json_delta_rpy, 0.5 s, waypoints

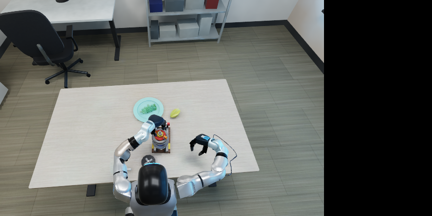R 229 -259 150, -63 52 -57, 64 76 -1, 38, tips -56 58 113, -53 104 120, -62 49 36. L 343 -44 233, -19 -8 -98, 66 -75 -6, 51, tips 5 50 125, 5 112 132, 42 42 54. Camera -154 -32 1215, 56 -3 -83, -7 -100 -1

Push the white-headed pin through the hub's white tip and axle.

{"right": {"position": {"x": 0.1, "y": 0.2, "z": 0.1}, "grip": 0.44, "thumb": {"thumb_x": 0.1, "thumb_y": 0.8, "thumb_z": 0.0}, "middle": {"middle_x": 0.0, "middle_y": 0.0, "middle_z": -0.1}}, "left": {"position": {"x": 0.7, "y": 23.7, "z": 58.4}, "rotation": {"roll": -0.2, "pitch": -1.0, "yaw": 5.5}, "grip": 0.28, "thumb": {"thumb_x": -1.7, "thumb_y": 7.6, "thumb_z": -0.5}, "index": {"index_x": -1.6, "index_y": -6.1, "index_z": -0.8}, "middle": {"middle_x": 0.0, "middle_y": 0.0, "middle_z": -0.1}}}
